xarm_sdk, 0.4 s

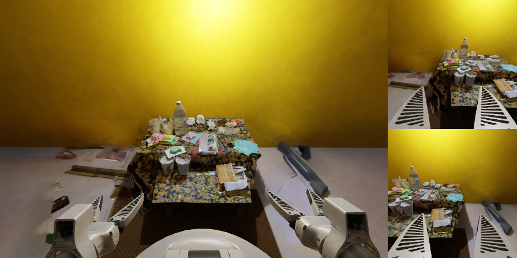R 338 -266 220, 94 -2 -35, -2 -100 1, 119. L 330 255 210, 93 0 -37, 1 -100 2, 119. Base. Camera 37 24 656, 84 0 -54, 0 -100 -1
right.set_servo_cartesian([337.8, -266.4, 219.7, 178.4, -69.3, 0.6])
right.set_gripper_position(843)
left.set_servo_cartesian([329.8, 255.2, 210.0, 176.2, -68.2, 3.8])
left.set_gripper_position(844)
base.move(0.0, 0.0, 0.0)

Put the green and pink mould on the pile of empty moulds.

right.set_servo_cartesian([337.8, -266.4, 219.6, 178.4, -69.3, 0.6])
left.set_servo_cartesian([329.9, 255.2, 209.9, 176.2, -68.2, 3.8])
left.set_gripper_position(849)
base.move(19.6, 0.5, -0.1)
